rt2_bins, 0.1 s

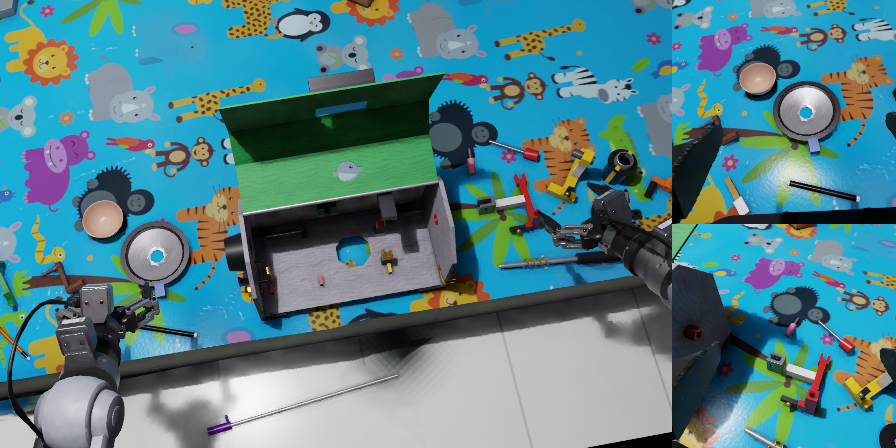R 508 -364 482, 77 29 -56, 36 -93 1, 100. L 483 375 475, 74 0 -68, -4 -100 -4, 100. Camera 105 84 1605, 35 -6 -93, -17 -99 0

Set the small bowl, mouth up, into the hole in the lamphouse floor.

0 133 120 125 124 135 134 0 131 137 124 124 134 132 0
